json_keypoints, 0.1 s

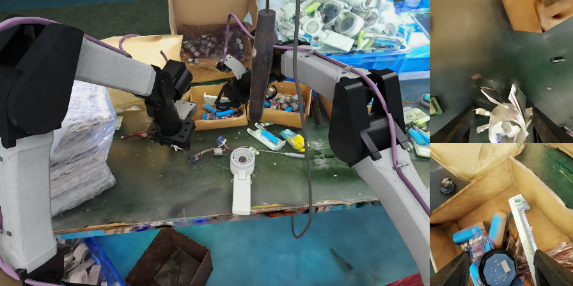R 534 60 65, 16 73 -67, 91 -37 -18, 52. L 397 171 15, 21 -5 -98, -27 -96 -1, 45. Camera -81 4 569, 66 10 -75, 9 -99 -4
{"right": {"points": [514.7, -27.5, 145.1, 501.2, 73.0, 71.5, 566.9, 46.3, 58.3]}, "left": {"points": [371.9, 177.1, 132.2, 388.5, 139.5, 14.8, 405.7, 202.0, 15.2]}}

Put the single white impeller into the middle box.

{"right": {"points": [505.9, -46.7, 185.4, 493.6, 54.4, 112.5, 559.4, 28.3, 100.6]}, "left": {"points": [366.0, 174.1, 178.8, 387.3, 136.6, 62.6, 403.3, 196.5, 62.8]}}
